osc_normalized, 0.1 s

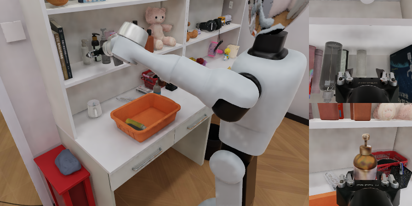R 640 -285 223, 88 -32 -36, -33 -94 1, 60. L 858 84 428, 93 -6 -37, 6 100 0, 66. Camera -159 778 835, 54 -66 -53, -78 -63 0

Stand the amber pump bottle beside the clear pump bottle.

[0.009, 0.037, 0.034, 0.012, -0.013, 0.017, 0.28, -0.041, -0.010, 0.006, 0.001, 0.001, -0.007, -0.30]
